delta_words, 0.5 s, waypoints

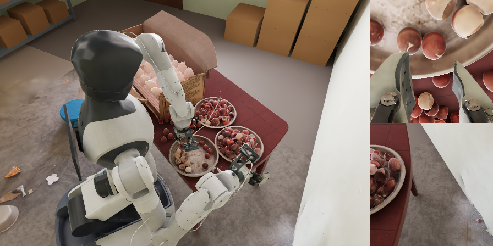R 279 836 518, 76 27 59, 60 3 -80, 126. L -7 1042 788, 3 100 5, -96 4 -27, 33. Camera 1123, 0 75 66, 100 0 0

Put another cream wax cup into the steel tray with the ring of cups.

L left 49 up 7 away 105 tipaway 19 cw 25 tipright 9 close 1
